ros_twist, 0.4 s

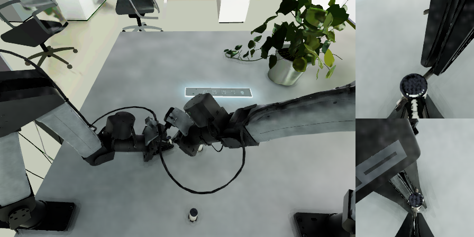R 225 25 71, 27 65 -71, 93 -38 1, 5. L 236 50 22, 25 -87 -43, -96 -28 0, 14. Camera -80 -10 565, 62 5 -78, 5 -100 -3

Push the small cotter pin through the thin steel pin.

right_twist: {linear: {x: 0.005, y: 0.010, z: 0.000}, angular: {x: 0.00, y: 0.01, z: -0.01}}
right_gripper: {position: 0.000}
left_twist: {linear: {x: 0.000, y: 0.000, z: 0.000}, angular: {x: 0.00, y: 0.00, z: 0.00}}
left_gripper: {position: 0.000}
